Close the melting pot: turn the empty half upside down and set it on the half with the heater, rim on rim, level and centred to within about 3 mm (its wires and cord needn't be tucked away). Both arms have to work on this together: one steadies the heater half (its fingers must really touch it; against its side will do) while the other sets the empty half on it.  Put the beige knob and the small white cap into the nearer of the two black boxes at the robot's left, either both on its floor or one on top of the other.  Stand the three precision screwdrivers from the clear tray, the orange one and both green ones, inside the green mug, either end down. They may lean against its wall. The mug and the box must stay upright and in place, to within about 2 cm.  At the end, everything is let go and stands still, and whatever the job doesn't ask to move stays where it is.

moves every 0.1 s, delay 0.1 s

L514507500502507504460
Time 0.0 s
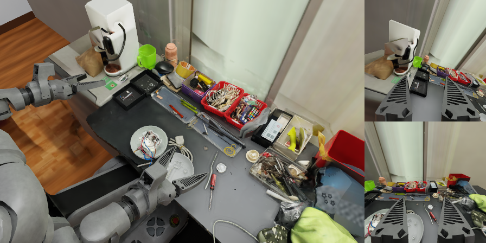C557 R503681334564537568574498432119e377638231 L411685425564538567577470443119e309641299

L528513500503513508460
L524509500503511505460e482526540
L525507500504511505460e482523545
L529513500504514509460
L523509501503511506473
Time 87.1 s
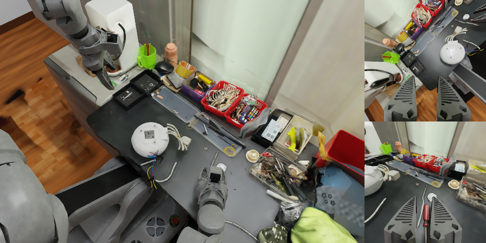C557 R527728346516564575598498481050e455658223 L431671412512597520503520402074e358542409

R524503501494509503500 L478477515501499493500e443505496
R516500502497506502500 L487482509501499495500
R508498502 L490485506501499495500
L488487507501500496500
L490487507500500496500
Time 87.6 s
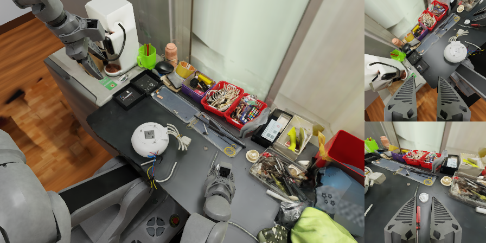C557 R535729346521569569596499472050e460660228 L422663418520595522507521403074e337545408

L492489506500499497500
L493492505e483502493
L494493504501500498500e486499492
L496493503
L497494502
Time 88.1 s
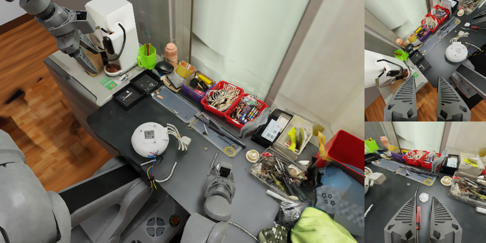C557 R535729346521569569596500472050e460660228 L418659421523594523508522403074e327548406

L497496502500500499500
L496497502
L497496503500500498500
L498497503e492498494
L499498501e497494493
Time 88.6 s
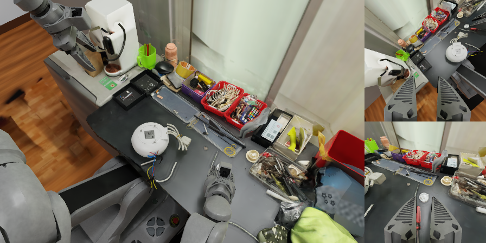C557 R535729346521569569596500472050e460660228 L417658422525594523509521403074e324550406

L501496500
hold
hold
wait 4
R501506505
R503511509
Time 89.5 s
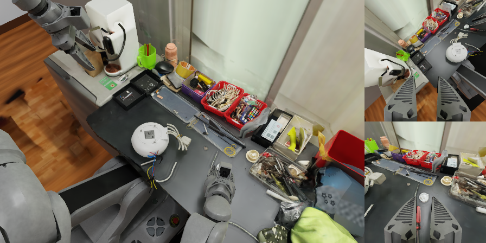C557 R534730347520569569596500472050e460660228 L417657422525594523509522403074e323549404

R507509511
R508504510
R507503508
R507502507
R506502506
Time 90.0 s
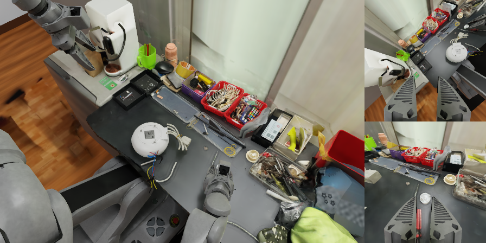C557 R535735350520570569596501472050e462662232 L417657422525594523509522403074e323549404

R505501506
R505501505
R505501505
R504502505
R503502503
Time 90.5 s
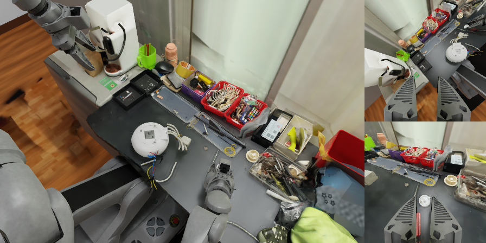C557 R536737353520569570596501472050e463663234 L417657422525594523509522403074e323549404

R503501500
R502501499
R502501499
R502501498
R502501498
R502501499
R502501499
R502501499
R502501499500500499495
R501501499500500499495
R501502498499500500491
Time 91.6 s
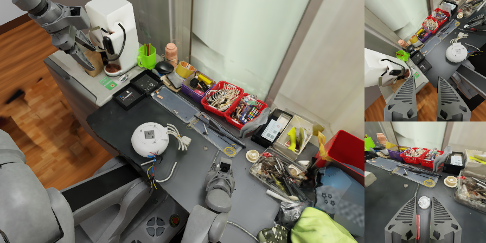C557 R537736354521569570596500472044e463664235 L417657422525594523509522403074e323549404

R500502498499500500491
R500502499499500500491
R500502499500500500491
R500501498500500500491
R500501498500500500495
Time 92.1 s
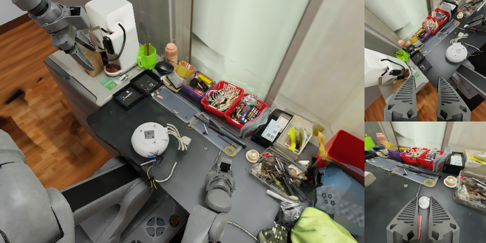C557 R537737354521569570596500472035e463664235 L417657422525594523509522403074e323549404

R499501498499500500495
R499501498499500500495
R499502498500500500506
R500502498
R500501498
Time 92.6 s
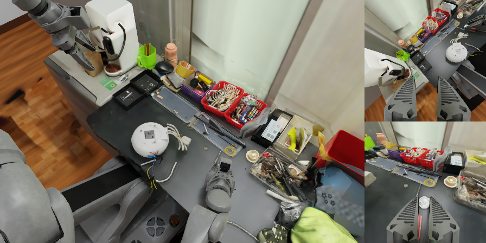C557 R537737354521569570596500472035e463664235 L417657422525594523509522403074e323549404

R500501498
R500501498
R500501498
R500502498
R496480503
R493458507500499501500
R486461518501497502500
R480477524502495502500
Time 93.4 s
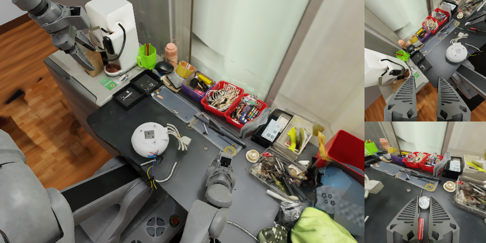C557 R535728356519569570596501472035e465663235 L417657422525594523509522403074e323549404

R480481530503495502500
R488486520502497501500
R489488520502497501500
R482489526503497502500
R479487532504496503500
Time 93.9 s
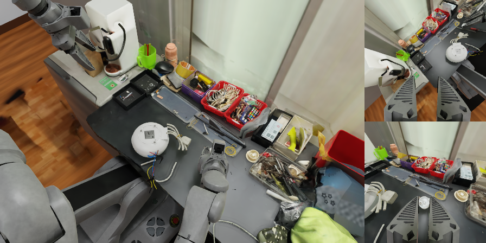C557 R526722366512568572598505479035e468664239 L417657422525594523509521403074e323549404

R487489522503497502500
R489488522502497501500
R481490527502496502500
R479486532504496502500
R488488522503497501500
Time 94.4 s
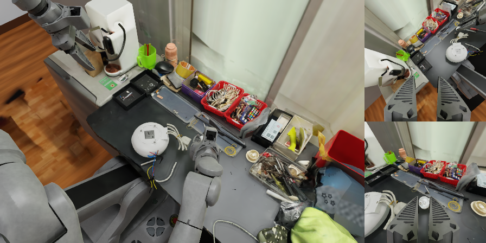C557 R517719378505566575598510485035e470666246 L417657422525594523509521403074e323549404

R488489522503497502500
R482489527503496503500
R478487532503496503500
R487488521502497501500
R488489521503498501500
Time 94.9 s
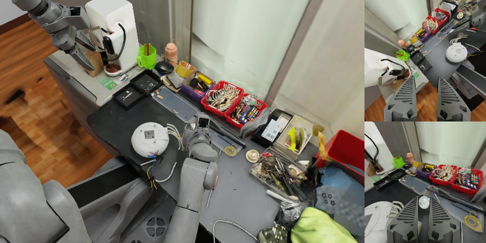C557 R509715390498563577599514491035e472669254 L417657422525594523509521403074e323549404

R482490526503497502500e499507521
R479489531503496503500
R487490521502497502500
R487491520502497501500
R480492525502496501500
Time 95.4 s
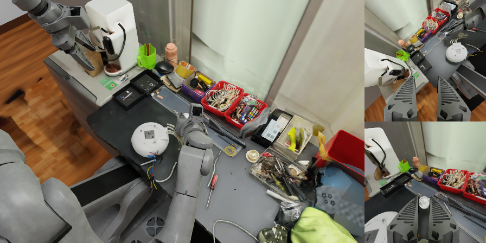C557 R500712400492561579598517497035e472671262 L417657422525594523509521403074e323549404

R477491529502496501500
R488492520
R487493519502498499500
R480496523501497499500
R474494527501497500500
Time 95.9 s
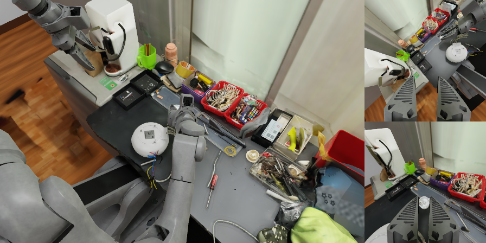C557 R490711411487559579598518503035e472673271 L417657422525594523509521403074e323549404

R486493518
R484495517501498499500
R478499521500497498500
R472498525501497499500
R485496517
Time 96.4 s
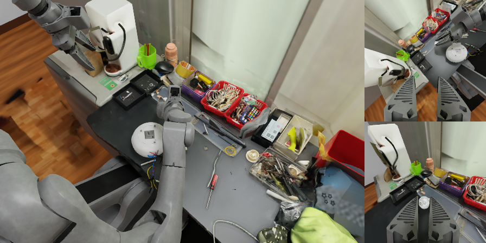C557 R478711420483560578598517507035e470674279 L417657422525594523509521403074e323549404

R483498516500499498500
R477501519499498497500e497499517
R469500522500497497500e496499519
R484497515
R482498515500499498500
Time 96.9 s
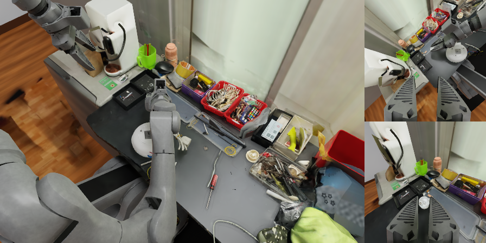C557 R466713429483561577598514511035e466674288 L417657422525594523509521403074e323549404

R476502518499498497500
R468503520499497497500
R482499514
R481500513500499497500
R475504515499499496500
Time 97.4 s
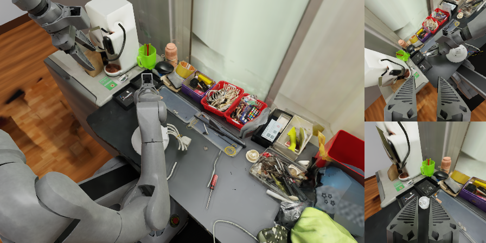C557 R455715435483564575599510513035e462675295 L417657422525594523509521403074e323549404

R467504518498498496500e490496522
R480500514e498496515
R482500514500498498500
R476504516499498497500
R469505520499498496500
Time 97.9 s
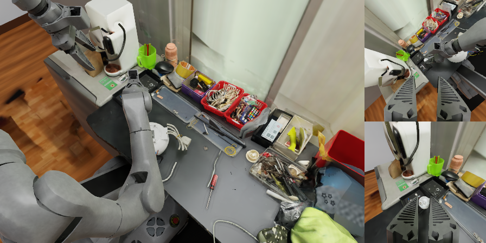C557 R443719441485567572599504516035e458674302 L417657422525594523509521403074e323549404

R481500514
R487508510
R490517509500500498500
R487519509
R491510508
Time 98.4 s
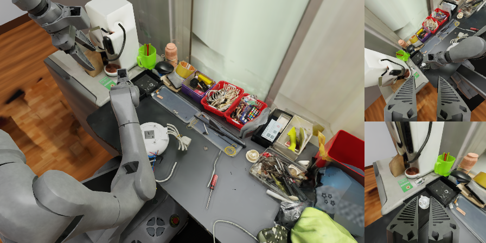C557 R433726446487569571598500518035e453673307 L417657422525594523509521403074e323549404

R497508506e503499502
R499510503e505499500
R503509503
R502507502
R501506502
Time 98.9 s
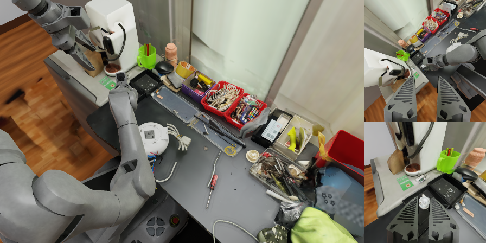C557 R432732447487569571598500518035e452673307 L417657422525594523509521403074e323549404

R500505502
R500504502
R499504501
R499504501
R499504501
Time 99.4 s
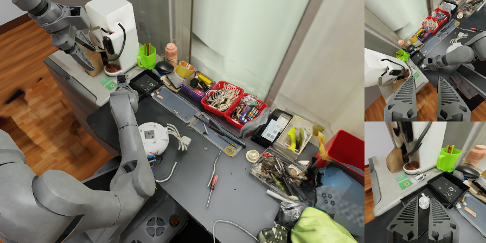C557 R432735448487569571598500518035e452673307 L417657422525594523509521403074e323549404

R499503501
hold
hold
R498499501
R498498501
hold
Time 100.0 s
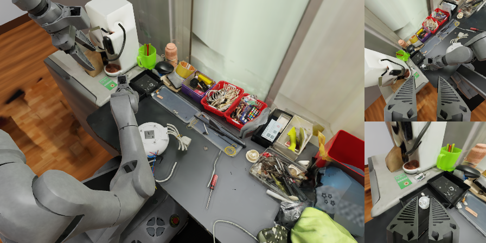C557 R432736448487569571598500518035e452673307 L417657422525594523509521403074e323549404

hold
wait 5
R500500500500499499519
R500500500500499499519
R501500500500500500512
hold
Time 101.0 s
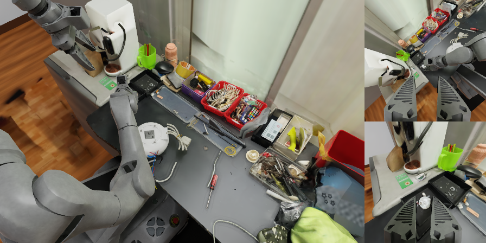C557 R431736448487569571598500518052e452673307 L417657422525594523509521403074e323549404

hold
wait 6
R502477499
R504454498500502500500
R516460494501507499500
R522476488501510500500
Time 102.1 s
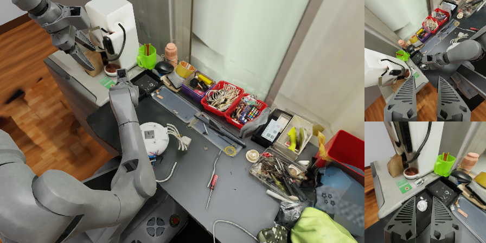C557 R436722448491568573599499513052e452673307 L417657422525594523509521403074e323549404

R520490484500510501500
R522495484501511501500
R526499483501513502500
R524502484500512502500
R523502484500512501500e491506486
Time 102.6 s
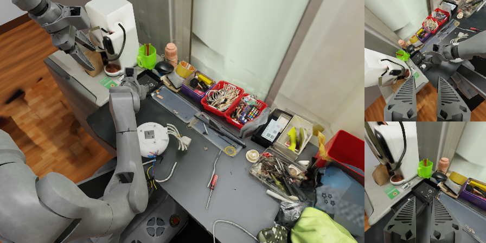C557 R450717442505566575600500494052e447676302 L417657422525594523509521403074e323549404

R526500484501513501500e491506485
R528499486502512501500
R526500485501512501500
R529499484501513501500
R525499486502512501500
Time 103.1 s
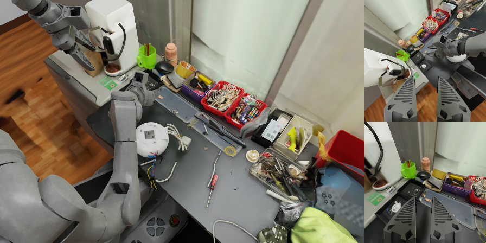C557 R466715435522564574595502470052e441679297 L417657422525594523509521403074e323549404

R526500486502512501500
R530499484501514501500
R527499485501513501500
R525500485501512501500
R530501483501513501500
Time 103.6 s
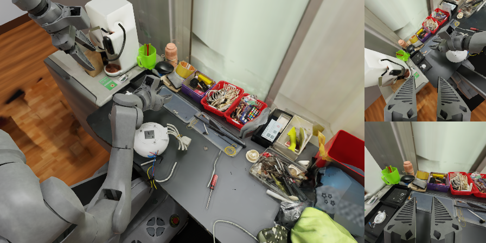C557 R480713429536562570587504451052e434679295 L417657422525594523509521403074e323549404

R528500484501513501500
R527501483501513501500
R528502481500513501500
R528503481500512501500e475495506
R527503481500512500500e473494508
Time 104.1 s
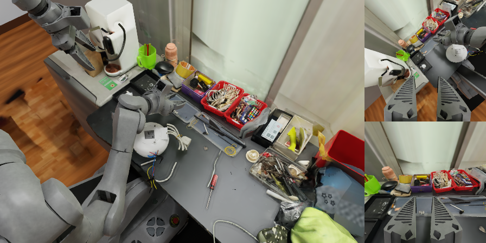C557 R497712420551561561574506433052e429679295 L417657422525594523509521403074e323549404

R521506481500512502500
R524506481500513502500
R527506479500513501500
R527507478499513500500
R529507476499513500500e486492511
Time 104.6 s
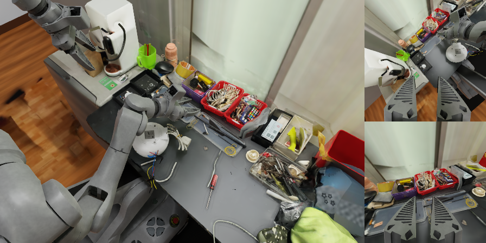C557 R511713411563561549557507418052e421676299 L417657422525594523509521403074e323549404

R516505486499508501500e487493510
R511507488500507502500
R520508481499510501500
R528507476499512500500
R517504486499507500500
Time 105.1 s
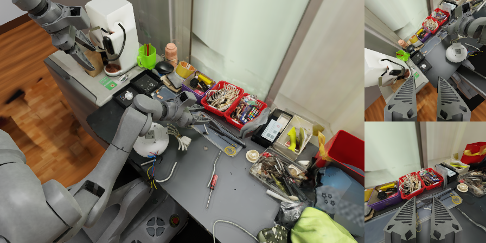C557 R524716400571562535539507408052e419674304 L417657422525594523509521403074e323549404

R517504485499508500500e496494511
R523506479498510500500e497492514
R524507479499511501500
R515504488499507501500
R516504486499508500500
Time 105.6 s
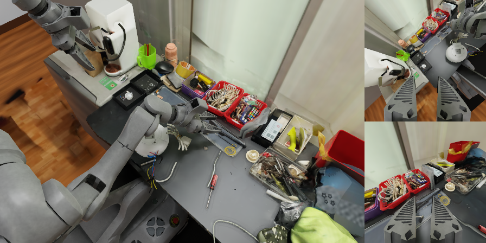C557 R534719392574563524526505404052e419671308 L417657422525594523509521403074e323549404

R522506479499510500500
R526507476498511500500
R516504486498507500500
R516504486499507500500
R522507479498510500500
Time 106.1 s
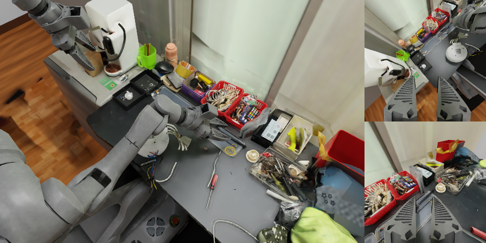C557 R543722383577563511511504401052e422670313 L417657422525594523509521403074e323549404

R525507477498511500500
R516503487499507500500
R513502489499505500500
R513503488499505500500
R512503488499505500500
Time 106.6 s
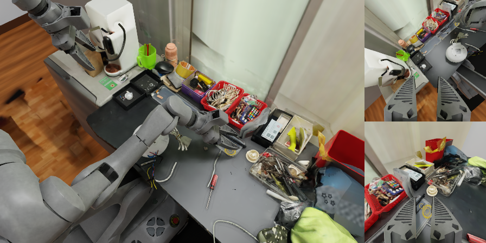C557 R553725373577564498496502400052e427668317 L417657422525594523509521403074e323549404

R510502490499505500500
R508502492499504500500
R506501495499503500500
R505501495
R504501496499502500500
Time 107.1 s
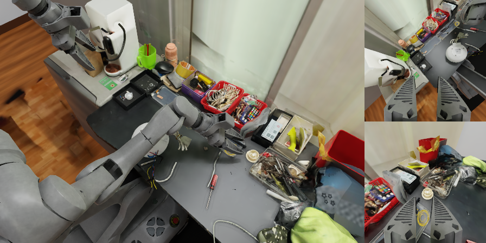C557 R557726370576564493491501400052e430666320 L417657422525594523509521403074e323549404

R503502496
R503501497499502500500
R504501496
R502500498
hold
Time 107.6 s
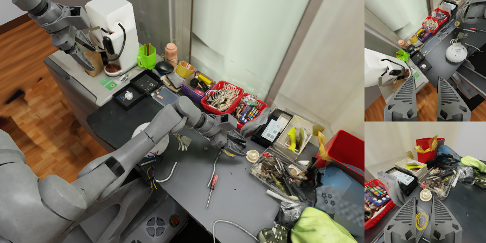C557 R559726368576564491488500401052e431665321 L417657422525594523509521403074e323549404

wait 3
R508507497
R515513496
R517512497
R514509499
R508505500
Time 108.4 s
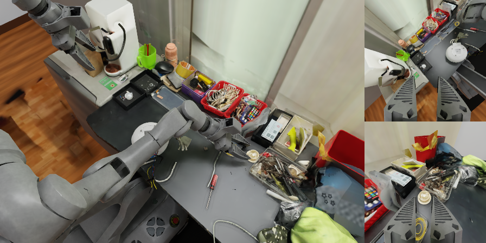C557 R564730366576564490487499401052e435666321 L417657422525594523509521403074e323549404

R506504501
R506505502
R507505501
R506504501
R505504501
